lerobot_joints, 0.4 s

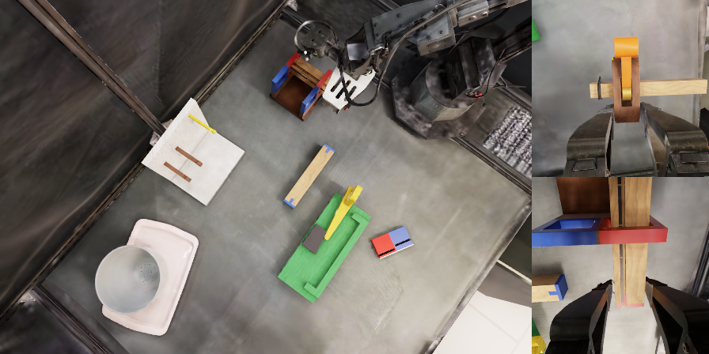R joints -44 -17 48 1 57 44, 159 -303 80, 1 1 -100, 3 -100 -1, 28. L joints -31 4 16 3 67 -25, -180 153 126, 1 -6 -100, -99 15 -1, 24. Camera 97 35 766, 12 -14 -98, -77 -64 0
{"right_j1.pos": -43.5, "right_j2.pos": -16.6, "right_j3.pos": 47.8, "right_j4.pos": 0.6, "right_j5.pos": 57.2, "right_j6.pos": 44.4, "right_grip.pos": 43, "left_j1.pos": -30.9, "left_j2.pos": 3.8, "left_j3.pos": 16.2, "left_j4.pos": 2.8, "left_j5.pos": 67.4, "left_j6.pos": -25.4, "left_grip.pos": 37}

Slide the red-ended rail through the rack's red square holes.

{"right_j1.pos": -45.6, "right_j2.pos": -14.9, "right_j3.pos": 46.3, "right_j4.pos": 0.4, "right_j5.pos": 56.7, "right_j6.pos": 42.5, "right_grip.pos": 0, "left_j1.pos": -30.9, "left_j2.pos": 3.8, "left_j3.pos": 16.2, "left_j4.pos": 2.8, "left_j5.pos": 67.4, "left_j6.pos": -25.4, "left_grip.pos": 0}
